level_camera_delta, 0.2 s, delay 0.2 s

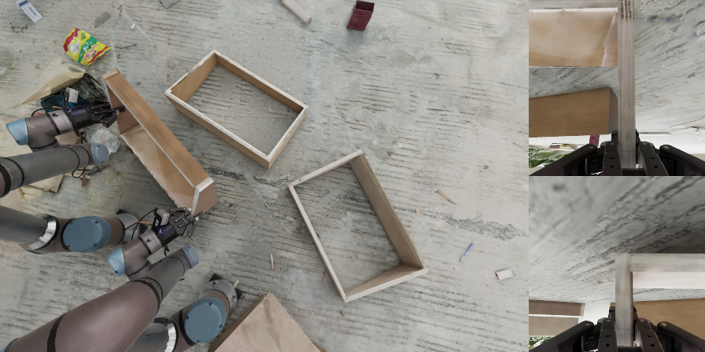R -261 948 43, 67 50 55, -64 0 77, 19. L -559 857 442, 67 50 55, -64 0 77, 19. Camera 1038, 0 98 19, 100 0 0

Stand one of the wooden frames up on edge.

R504512499500500500481 L504510501500500500481
